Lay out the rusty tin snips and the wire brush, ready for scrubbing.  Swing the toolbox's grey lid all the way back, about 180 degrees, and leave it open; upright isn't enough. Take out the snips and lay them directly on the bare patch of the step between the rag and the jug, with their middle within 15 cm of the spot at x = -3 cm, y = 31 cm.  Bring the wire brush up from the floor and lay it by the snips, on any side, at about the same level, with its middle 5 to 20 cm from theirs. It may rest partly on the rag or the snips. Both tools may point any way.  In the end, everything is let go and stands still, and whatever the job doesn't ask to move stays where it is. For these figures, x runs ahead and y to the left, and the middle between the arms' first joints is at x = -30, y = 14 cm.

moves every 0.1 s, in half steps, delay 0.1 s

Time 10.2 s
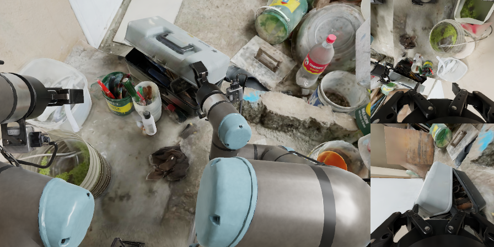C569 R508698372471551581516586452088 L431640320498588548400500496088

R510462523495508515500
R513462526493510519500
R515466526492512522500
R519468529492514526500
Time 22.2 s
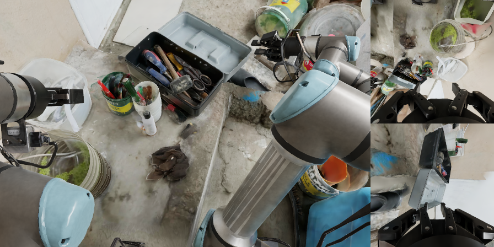C569 R563714413423550540453414519040 L431640320498588548400500496088

R498494500
R498494500
R500496500
R500496500
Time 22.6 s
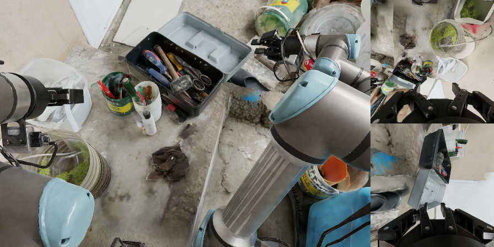C569 R563714413423550539453414518040 L431640320498588548400500496088

R500496500
R500496500
R500496500
R500496500
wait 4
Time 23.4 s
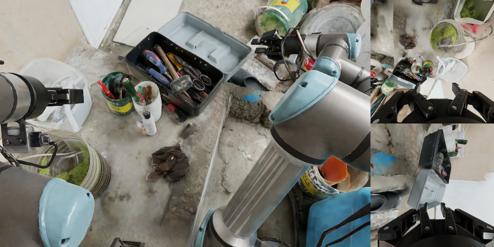C569 R563713413423551539452414518040 L431640320498588548400500496088

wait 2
R492502501500498498500
R474504501500492490500
R445508502498480480500
R414510499498468466500
R383508495497454452500
R358506489497440440500
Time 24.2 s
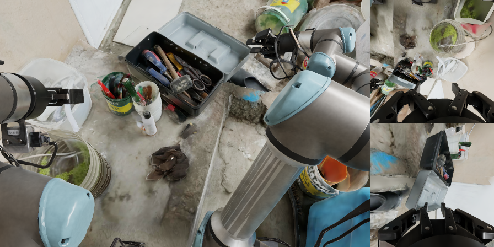C569 R558714413425557533445418515040 L431640320498588548400500496088

R338498483499430429500
R329484476502420420500
R326468471505414416500
R327448466508410411500
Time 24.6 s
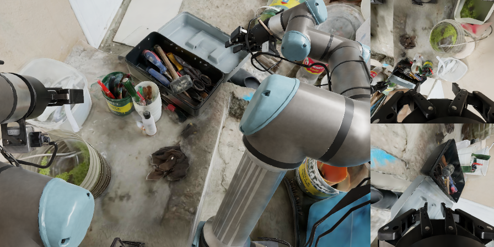C569 R539714411437577513422437497040 L431640320498588548400500496088

R333428463512408410500
R343408461515408412500
R353392462517412416500
R365382461518416420500
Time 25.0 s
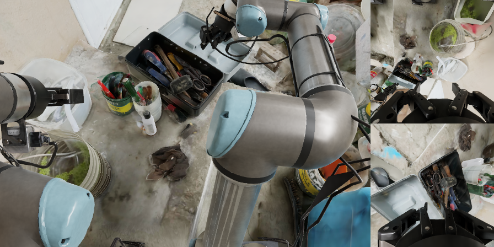C569 R518707407468595498413469462040 L431640320498588548400500496088

R380378465517424428500
R395382468517436438500
R416396473515448448500
R437420479512462463500
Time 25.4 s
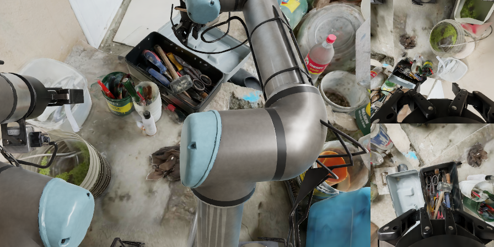C569 R503693403499600500425499434040 L431640320498588548400500496088

R461446487508476476500
R476468492504486487500
R489484496503494493500
R496492499
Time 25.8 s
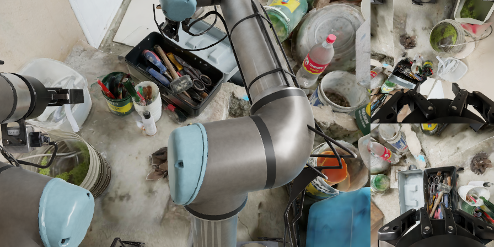C569 R497686401511599504434510425040 L431640320498588548400500496088

R498496498
hold
hold
hold
